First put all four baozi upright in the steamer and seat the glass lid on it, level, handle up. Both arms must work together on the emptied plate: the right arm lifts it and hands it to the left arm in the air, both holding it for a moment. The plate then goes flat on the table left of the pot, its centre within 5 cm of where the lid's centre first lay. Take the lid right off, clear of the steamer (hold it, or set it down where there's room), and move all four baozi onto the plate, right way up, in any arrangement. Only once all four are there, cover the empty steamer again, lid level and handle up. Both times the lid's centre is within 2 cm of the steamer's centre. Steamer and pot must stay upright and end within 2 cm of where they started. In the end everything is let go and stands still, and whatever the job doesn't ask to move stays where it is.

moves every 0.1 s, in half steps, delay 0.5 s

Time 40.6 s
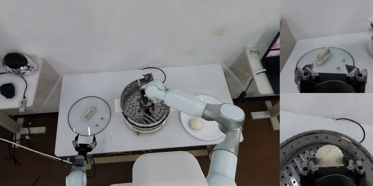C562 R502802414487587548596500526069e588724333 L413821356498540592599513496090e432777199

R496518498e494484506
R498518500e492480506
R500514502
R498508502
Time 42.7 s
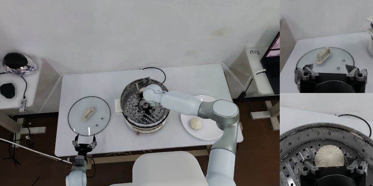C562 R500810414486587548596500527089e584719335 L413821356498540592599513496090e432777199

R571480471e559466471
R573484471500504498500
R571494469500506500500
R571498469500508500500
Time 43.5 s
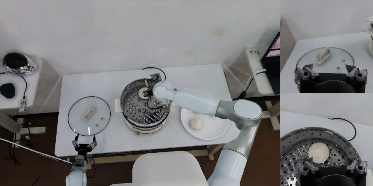C562 R512791406486587548596500527089e600706328 L413821356498540592599513496090e432777199

R572500467500508500500e548484452
R572498467500506500500
R572498467500506498500
R572500467500508498500
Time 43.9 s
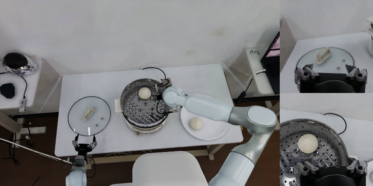C562 R525791399488587549597500523089e610706321 L413821356498540592599513496090e432777199

R572500467500508500500
R572500465500506500500
R572506465500506500500
R570512467500506500500
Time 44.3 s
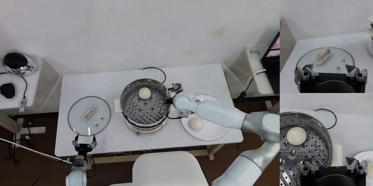C562 R538791393490587549598500519089e620704311 L413821356498540592599513496090e432777199

R568524467500506500500
R564532467500506500500
R560544467498506500500
R555550471
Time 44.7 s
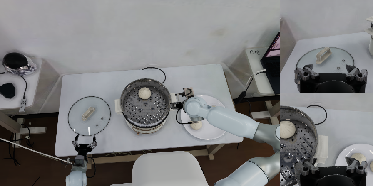C562 R550791386492587549599500516089e629704300 L413821356498540592599513496090e432777199

R547558472
R541564474
R537568478
R537568480
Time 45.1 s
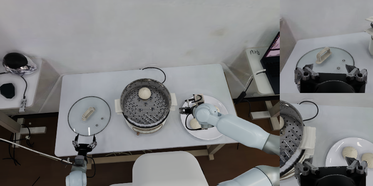C562 R562795380493586550599500513089e635706289 L413821356498540592599513496090e432777199

R537568480
R535568480
R525544485
R521538487
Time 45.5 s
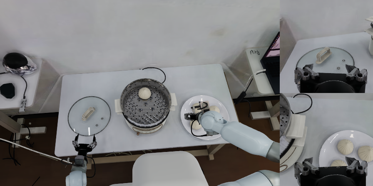C562 R570806376493586550599501512089e637708283 L413821356498540592599513496090e432777199

R518538493
R523542487
R514528491
R512522493
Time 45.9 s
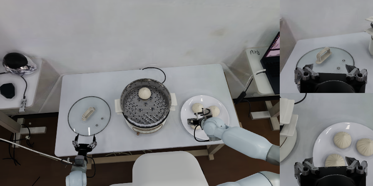C562 R575818372494586550599500512089e638710281 L413821356498540592599513496090e432777199

R510520494
R512520495
R510518496
R508516496
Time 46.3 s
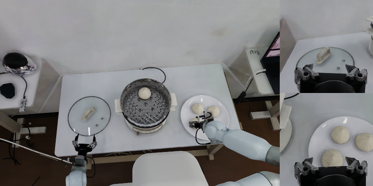C562 R578824371494586550599501512089e638711281 L413821356498540592599513496090e432777199

R508516494
R508516494
R508512496
R504506498
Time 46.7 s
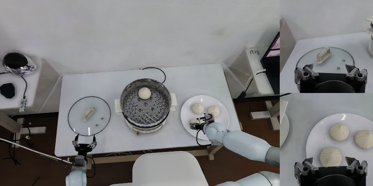C562 R580828370494587550599500512089e638712282 L413821356498540592599513496090e432777199

R504502500
hold
hold
hold
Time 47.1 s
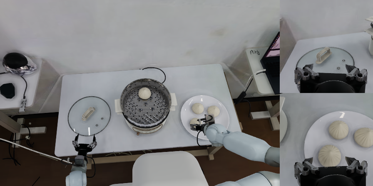C562 R581831369494587550599500512089e637712282 L413821356498540592599513496090e432777199

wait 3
R500518508
R499536514
R495550518
R493556520
R493552518
R493546516
R496526508500500500493
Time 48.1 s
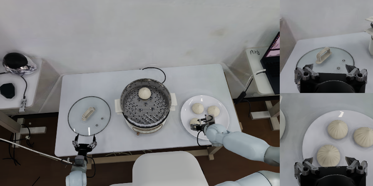C562 R582833370494586550599500511089e637713284 L413821356498540592599513496090e432777199

R496510502500500500493
R496502498498500500486
R498500500500500500486
R500500502500500500486e502508494
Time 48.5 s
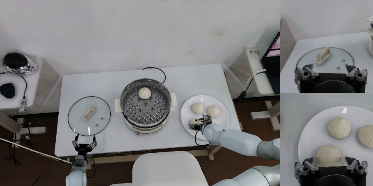C562 R581843374494586550599500511089e633717291 L413821356498540592599513496090e432777199

R500500502500500500486
R502500500500502500486
R502500498500502498486
R502500500500500500486
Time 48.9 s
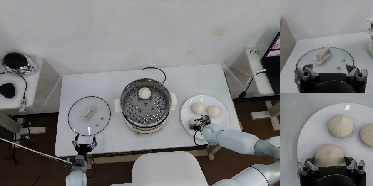C562 R581846375494587550599500511080e632718293 L413821356498540592599513496090e432777199

R498500500500500500493
R500500500500500500493
R498482500500500500493
R498466500
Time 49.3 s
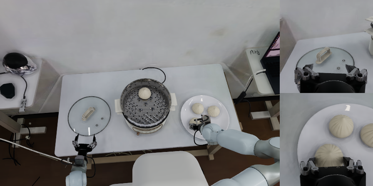C562 R581846375495587550599500511071e632719293 L413821356498540592599513496090e432777199

R500442504
R502430506
R502434508
R502446508
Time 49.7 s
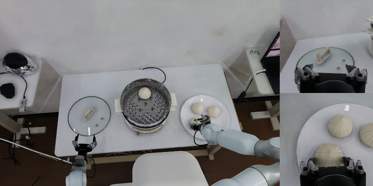C562 R581845375495587549599500511071e633719292 L413821356498540592599513496090e432777199

R502470504
R502486504
hold
hold
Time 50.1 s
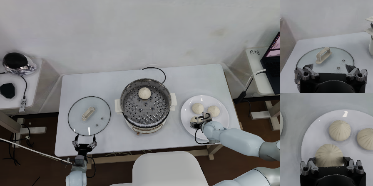C562 R580837374495587549599500512071e635716288 L413821356498540592599513496090e432777199

hold
hold
R490472504
R478444505
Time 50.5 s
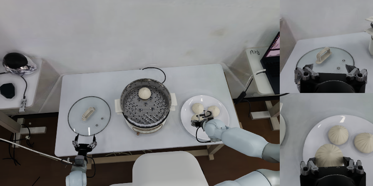C562 R581830375494587550599500511071e636714285 L413821356498540592599513496090e432777199

R463410514
R457394516
R451384520
R451384520
R447398522
R443412521
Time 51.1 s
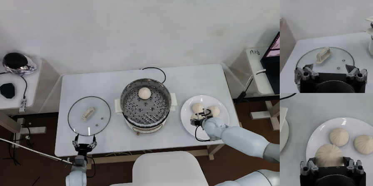C562 R578823375495587549599500511071e637712284 L413821356498540592599513496090e432777199

R435434519502494500490e484498539
R433450519502494500490e480498545
R427470519502494502490
R425478519500494500490
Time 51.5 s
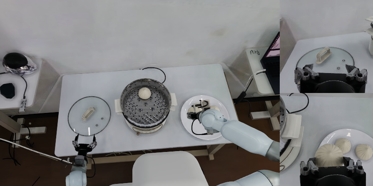C562 R570802377495587549600500510071e637709284 L413821356498540592599513496090e432777199

R425486521500494500490
R421492520502494500490
R423498518502494500490
R421500516500494500490
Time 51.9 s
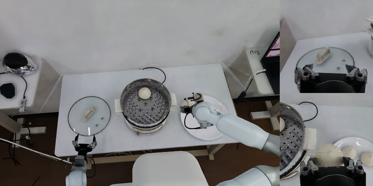C562 R560791380495587549599500511071e634707290 L413821356498540592599513496090e432777199

R423502516500494500490
R421502518500494500490
R421502516500494500490
R421500516500494500490
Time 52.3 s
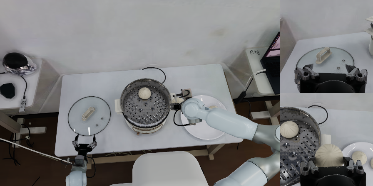C562 R544788384493587550599500515071e627706303 L413821356498540592599513496090e432777199

R421500516500494500490
R421500516500494500490
R421502516
R421502516500494500490
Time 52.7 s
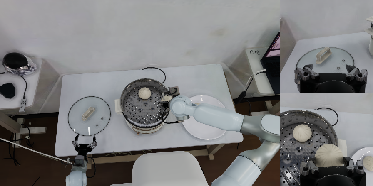C562 R530788387491587549598500518071e617706314 L413821356498540592599513496090e432777199

R421504516500494500490
R421506514500494500490e438518535
R427520513e440526531
R429536511
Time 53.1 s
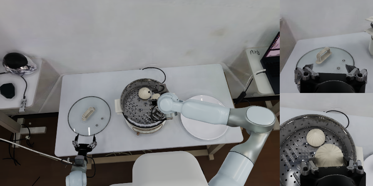C562 R516788391490587549598500521071e607707324 L413821356498540592599513496090e432777199

R440550509
R448558508
R470540503
R476536499
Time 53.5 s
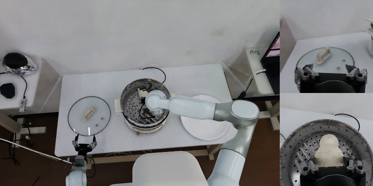C562 R502788395489587549597499524071e595709331 L413821356498540592599513496090e432777199

R476536505
R476542501
R482528499
R490524500e494522500
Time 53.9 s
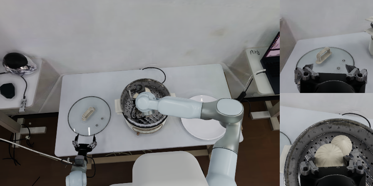C562 R492797397488587549597499524071e585714335 L413821356498540592599513496090e432777199

R494522500e498524498
R496524498
R496518498
R496516500
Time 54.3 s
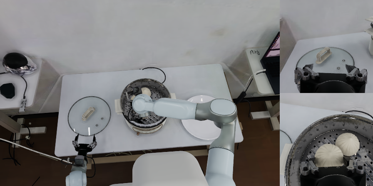C562 R488803397488587549597499524071e581717336 L413821356498540592599513496090e432777199

R496518500
R496518500
R496514500
R496508500500498502520
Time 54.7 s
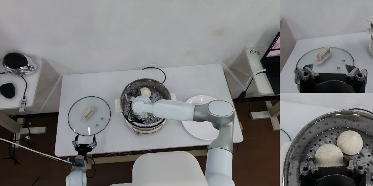C562 R487807398488587549597499524071e580721336 L413821356498540592599513496090e432777199

R496504500500498502520
R500502498500500500515
R502502498500500500505
hold
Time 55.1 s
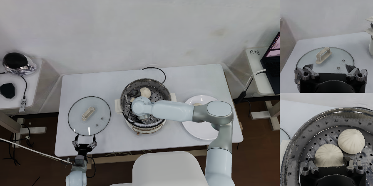C562 R487810398488587549597499524071e579722336 L413821356498540592599513496090e432777199

hold
hold
hold
hold
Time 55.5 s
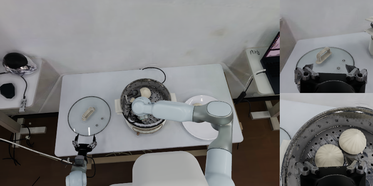C562 R486810398487587548597500525089e579722336 L413821356498540592599513496090e432777199

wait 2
R500472500
R500442500
R508412504
R518400505
R542426504
R562454503e557484479
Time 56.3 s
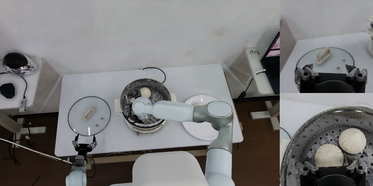C562 R487810397487587548597500525089e580722336 L413821356498540592599513496090e432777199

R576480500e563496473
R578486502500506500500
R578494500500508500500
R578496498500506500500
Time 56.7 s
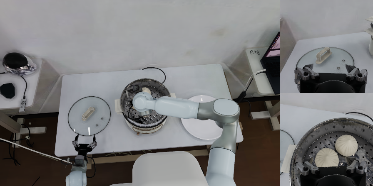C562 R489795397487587548597500526089e584716335 L413821356498540592599513496090e432777199

R578496498500506500500
R580498498500508498500
R578498498500508498500
R578498498500506500500
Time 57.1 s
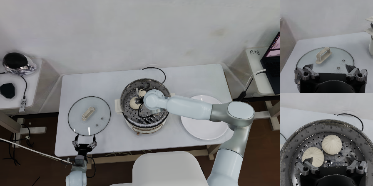C562 R501791396488587548597500525089e594714331 L413821356498540592599513496090e432777199

R578498498500506500500
R580498498500508500500
R578498498500506500500
R578498498500506500500
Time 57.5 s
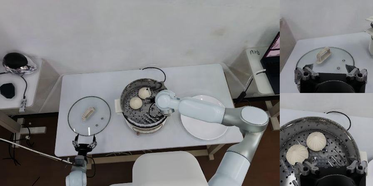C562 R517791395490587549598500520089e606713324 L413821356498540592599513496090e432777199

R580498496500508500500
R578498496500508498500
R578498496500508498500
R576500498500506500500
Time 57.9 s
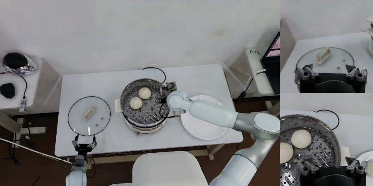C562 R532791395492587549599500516089e616712316 L413821356498540592599513496090e432777199

R578506498500506500500
R580510496500506500500
R576518494500506500500
R576526494500506500500e524492457
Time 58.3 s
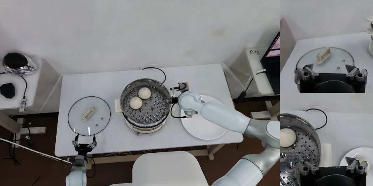C562 R547791394494587549599500512089e624711307 L413821356498540592599513496090e432777199

R572534493e520492463
R574532497
R568538497
R566546495
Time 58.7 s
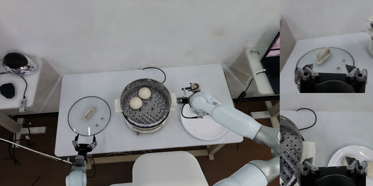C562 R561792393495587550600500509089e630711298 L413821356498540592599513496090e432777199

R564550493
R562550493
R562550493
R562552493
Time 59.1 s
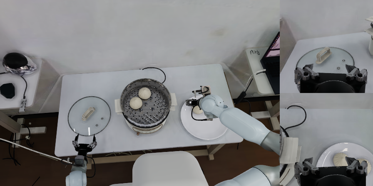C562 R574798393496586550600501508089e634710290 L413821356498540592599513496090e432777199

R562550495
R562552493
R560550495
R560550493
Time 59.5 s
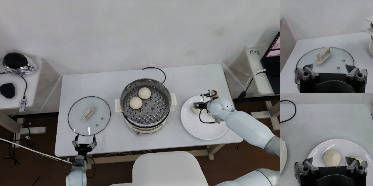C562 R585807392496586550600501508089e636711285 L413821356498540592599513496090e432777199

R538530496
R534526496
R532526499
R536530496
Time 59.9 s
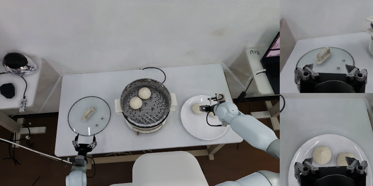C562 R596817391496586550600501508089e637712283 L413821356498540592599513496090e432777199

R524522497
R518516499
R516514501
R514514501
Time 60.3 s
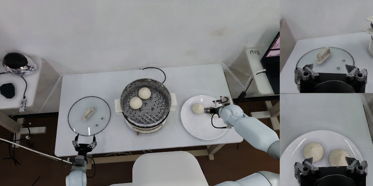C562 R604824391496586550600501507089e637713282 L413821356498540592599513496090e432777199

R512512499e498492510
R510510498e498492510
R512506503
R510506506
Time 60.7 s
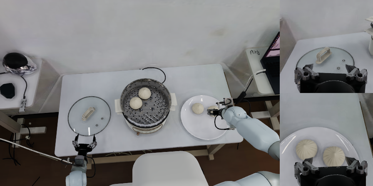C562 R609828390496587550600500507089e637714282 L413821356498540592599513496090e432777199

R508506502
R502504500
hold
hold
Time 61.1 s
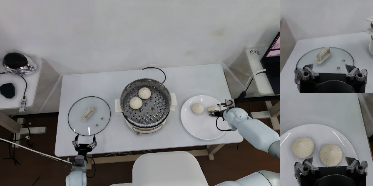C562 R611831389496587550600500507089e637713283 L413821356498540592599513496090e432777199

hold
R502518510500502500500
R501536518
R497550518
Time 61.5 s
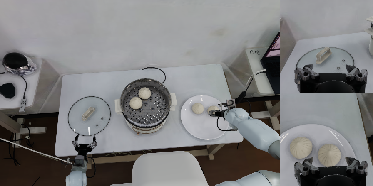C562 R613831390496587550600500507089e637714284 L413821356498540592599513496090e432777199

R497556520
R497552518
R495548516
R496528510500500500493
R496512502500500500493
R498502500500500500486
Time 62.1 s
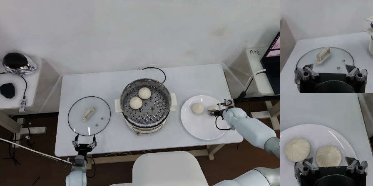C562 R613838393497586550600500506089e634716289 L413821356498540592599513496090e432777199

R500500500500500500486
R500500500500500500486
R500500500500500500486
R500500500500500500486
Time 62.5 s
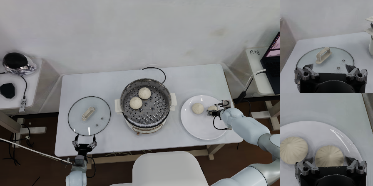C562 R613845396497586550600500506088e631720295 L413821356498540592599513496090e432777199

R500500500500500500487
R500500500500500500493
R500500500500500500493
R500482500500500500493
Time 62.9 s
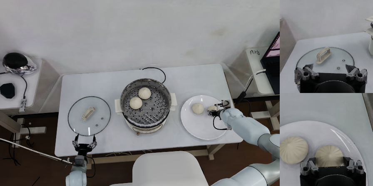C562 R613845396497586550600500506070e631720295 L413821356498540592599513496090e432777199

R500466500
R502442502
R504428504
R504432506
